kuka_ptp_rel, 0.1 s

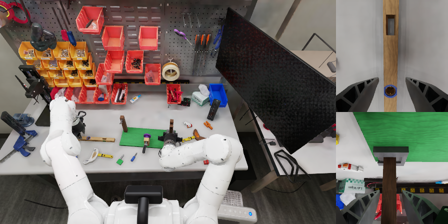R joints 46 -72 -57 -128 -29 38 52, 517 -105 95, 85 -6 -52, 6 100 -1, 31. L joints -32 -61 95 -44 109 25 71, 499 464 48, 1 0 -100, 100 -3 1, 37. Camera -81 -61 1046, 62 -2 -78, 0 -100 3

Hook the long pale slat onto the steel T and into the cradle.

R: GRIP(30.7)
L: PTP_REL {A1 0.58, A2 0.00, A3 0.05, A4 0.02, A5 0.02, A6 0.00, A7 -0.49}
L: GRIP(37.5)
